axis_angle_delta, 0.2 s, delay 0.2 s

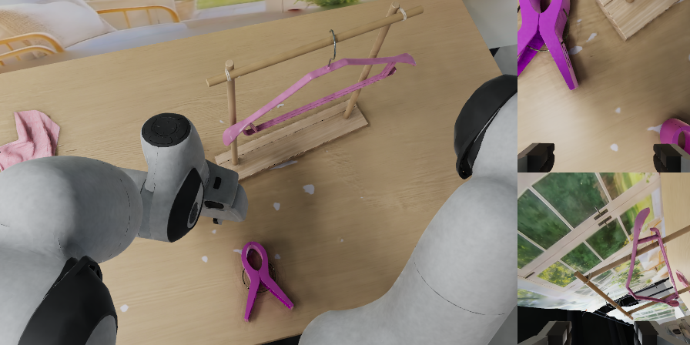R 373 -552 276, 67 71 23, -20 47 -86, 44. L 376 -30 97, -10 -2 -100, -46 -89 6, 72. Camera -4 -43 1070, 40 -11 -91, -27 -96 0

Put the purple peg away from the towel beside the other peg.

right position: 0.0 0.0 0.1; rotation: -0.02 -0.93 -0.36 0.1; gripper: 4.5
left position: 5.3 2.5 0.3; rotation: -0.07 -0.30 -0.95 15.6; gripper: 7.2
